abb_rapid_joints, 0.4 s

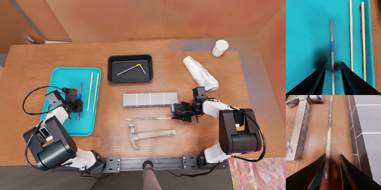R joints 2 100 39 -27 -42 -87, 243 -133 20, 1 66 -75, 100 -1 1, 34. L joints 32 99 43 -8 17 28, 327 397 32, 52 -2 -85, -2 -100 2, 35. Camera 30 30 913, 35 0 -94, -3 -100 -1
T_ROB_R: MoveAbsJ [2.3,99.6,39.1,-26.6,-42.2,-86.6], vmax, fine, tool0;
T_ROB_R: g_MoveTo 34.0;
T_ROB_L: MoveAbsJ [32.2,98.6,43.2,-7.8,17.0,28.3], vmax, fine, tool0;
T_ROB_L: g_MoveTo 34.8;

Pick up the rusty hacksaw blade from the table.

T_ROB_R: MoveAbsJ [2.2,101.0,37.1,-26.0,-42.3,-87.5], vmax, fine, tool0;
T_ROB_R: g_MoveTo 34.9;
T_ROB_L: MoveAbsJ [33.1,98.6,40.7,-7.4,15.0,28.4], vmax, fine, tool0;
T_ROB_L: g_MoveTo 34.7;
